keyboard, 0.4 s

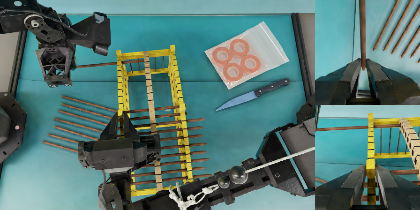R -79 504 131, -10 31 95, 99 3 10, 9. L -211 544 266, -2 100 1, 10 1 -99, 4. Camera 694, -1 96 29, 100 1 0

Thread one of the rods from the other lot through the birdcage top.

R> a1 r1 x9 L> d24 r1 w2 x4
